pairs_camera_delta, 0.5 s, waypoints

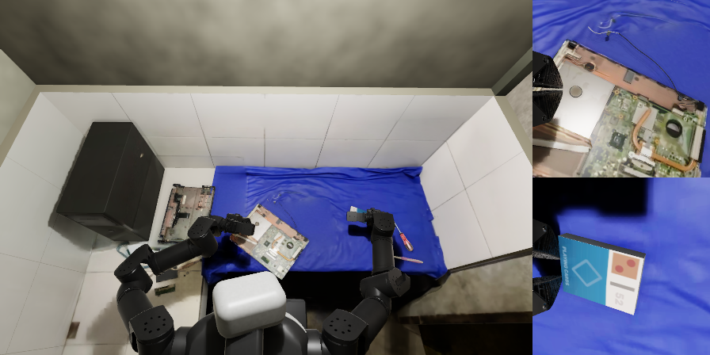R 540 207 1387, 21 11 97, 6 -99 10, 17. L -81 222 1253, 44 16 88, -18 98 -9, 0. Camera 1343, 0 -47 -88

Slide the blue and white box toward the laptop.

R: position x=-28 y=-9 z=+5 rotation rx=-1.5 ry=-1.6 rz=-3.3 grip=+1 | L: position x=-6 y=-5 z=+7 rotation rx=+0.1 ry=+0.6 rz=+1.1
